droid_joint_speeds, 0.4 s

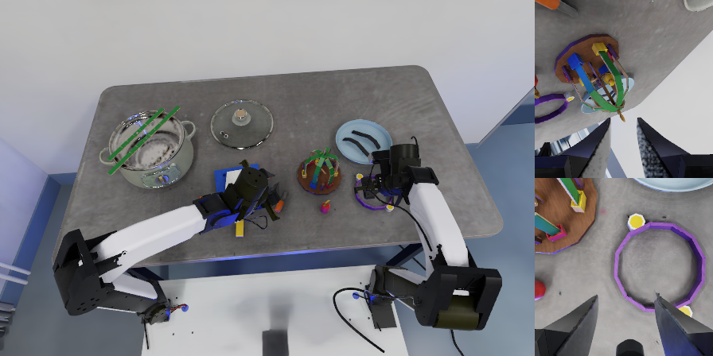R joints -8 66 49 -47 -7 -10, 270 -322 117, 40 5 -91, 7 -100 -2, 42. L joints -58 84 60 -12 -17 -153, 275 -33 195, 65 -50 -58, 76 41 50, 20. Camera -118 -3 891, 50 -2 -87, -7 -100 -2

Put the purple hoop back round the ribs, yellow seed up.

[-0.71, 0.04, -0.17, 0.03, -0.50, -1.08, 0.53, 0.00, 0.00, 0.00, 0.00, 0.00, 0.00, 0.78]
